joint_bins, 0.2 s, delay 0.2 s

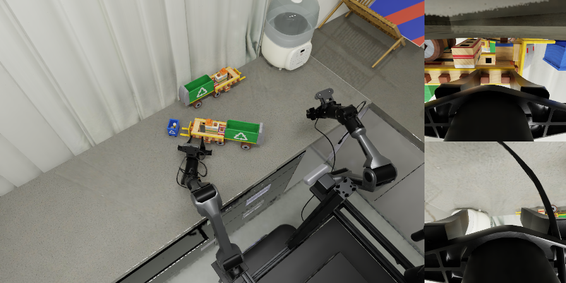R joints -19 59 -56 -1 49 -2, 273 -393 212, 66 -17 -73, 25 97 0, 77. L joints -9 130 -72 41 -59 -23, 537 99 70, 70 -72 0, 72 70 0, 45. Camera -135 486 1302, 43 -30 -85, -58 -81 0

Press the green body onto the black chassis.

125 127 130 125 126 132 234 128 128 129 128 128 128 0
